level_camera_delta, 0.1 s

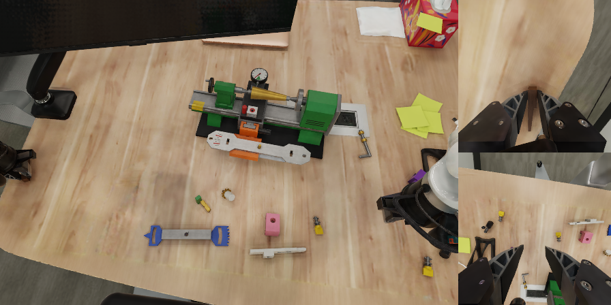R 333 610 181, 1 100 -1, -100 1 4, 40. L -557 788 351, -1 100 2, -96 0 -29, 15. Camera 802, 0 88 47, 100 0 0

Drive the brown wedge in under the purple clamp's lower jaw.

R500500500500500500501 L499500500500500500485
